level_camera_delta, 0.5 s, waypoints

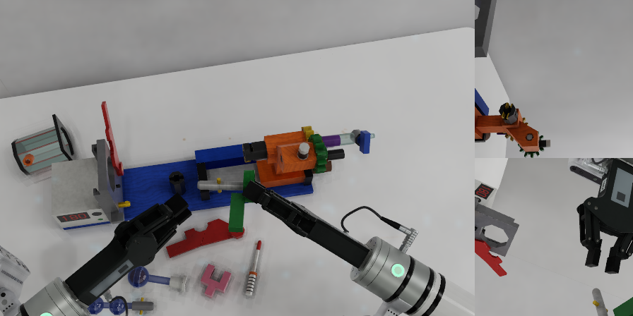R 22 546 236, -85 -19 49, -6 -89 -45, 36. L -67 550 216, 74 -5 67, -4 -100 -3, 20. Camera 785, 0 89 46, 100 0 0

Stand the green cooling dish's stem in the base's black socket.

R464538534513484442464 L495500495500500500501
